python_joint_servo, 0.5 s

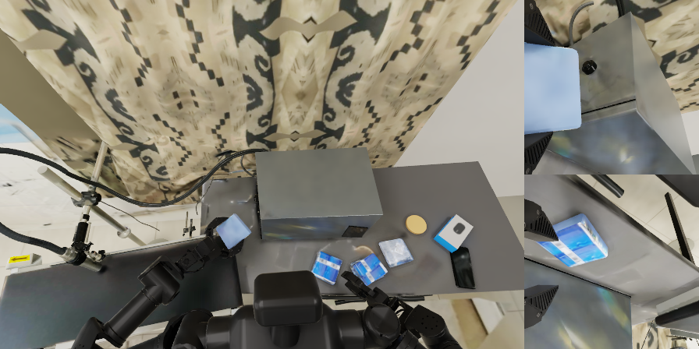R joints 101 -36 -46 -139 59 -24 -7, 170 -279 118, 65 49 -59, 47 35 81, 55. L joints 45 70 21 -142 35 13 -10, 377 138 211, 63 -67 -39, -77 -55 -32, 99. Camera 6 36 1298, 49 -1 -87, -7 -100 -2
right.servo_j([1.756, -0.625, -0.800, -2.425, 1.025, -0.427, -0.128])
right.gripper.move(0.055)
left.servo_j([0.791, 1.214, 0.368, -2.486, 0.608, 0.234, -0.173])
left.gripper.move(0.099)

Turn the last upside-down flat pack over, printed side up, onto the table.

right.gripper.move(0.056)
left.servo_j([1.125, 1.240, 0.620, -2.541, 0.279, 0.115, -0.523])
left.gripper.move(0.085)
